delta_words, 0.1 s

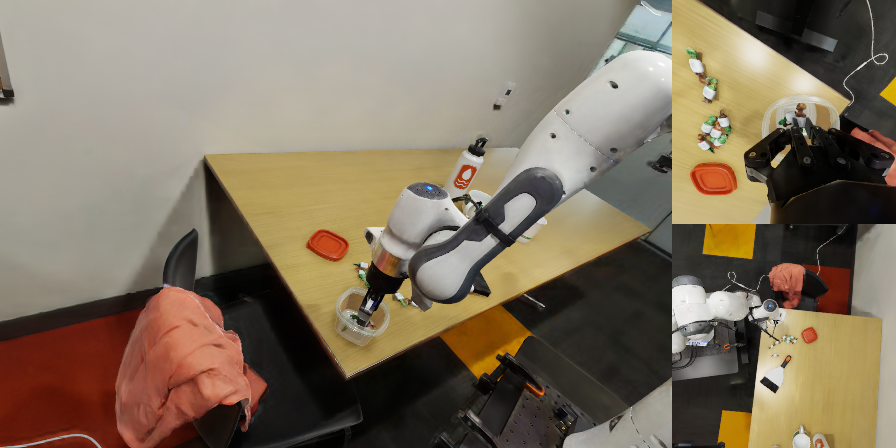R 249 609 549, 1 100 -1, -45 -1 -89, 18. Camera 662, 17 56 81, 96 -29 0

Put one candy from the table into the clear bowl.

R left 6 down 12 away 9 tipaway 1 close 18
